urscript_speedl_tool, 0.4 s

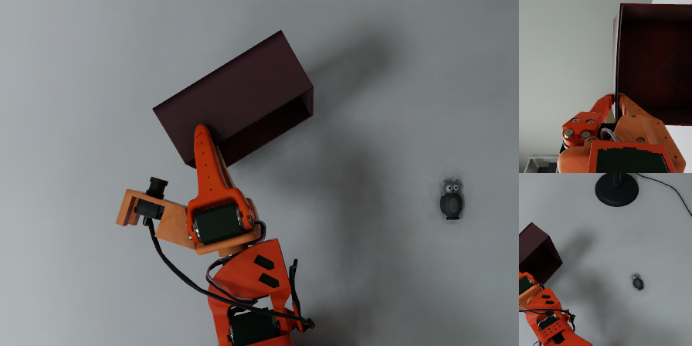R -34 446 39, -27 7 96, 12 99 -4, 3. Camera 606, 2 100 2, 100 -2 0

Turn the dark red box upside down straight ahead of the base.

speedl(in_tool([-0.003, 0.014, 0.000, 0.19, -0.01, 0.21]), a=5)
rq_move(255)
